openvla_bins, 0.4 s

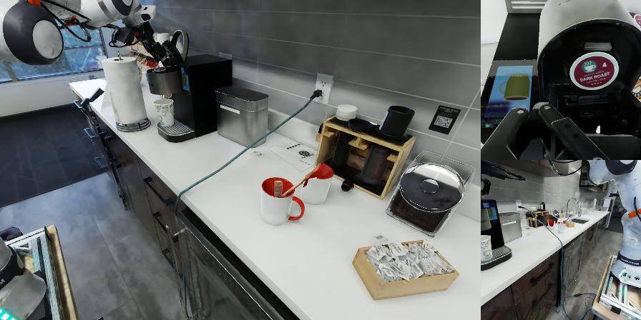R -335 -418 1029, 29 57 77, -65 -48 60, 66. Camera 527, 1 -84 -54

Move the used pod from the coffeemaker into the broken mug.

128 128 128 126 127 128 192
